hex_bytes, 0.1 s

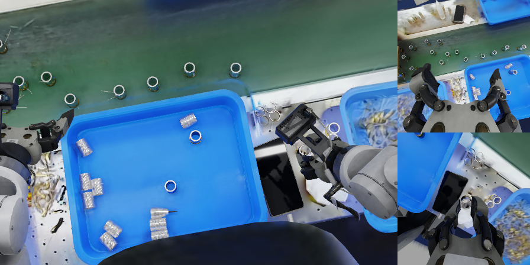R 207 960 187, -32 88 34, 73 0 69, 24. L -280 817 232, 1 59 80, 100 1 -2, 121. Camera 1039, 0 97 23, 100 0 0

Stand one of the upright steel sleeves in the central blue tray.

82B7B38187EF7F5803FFF800800800800800800000
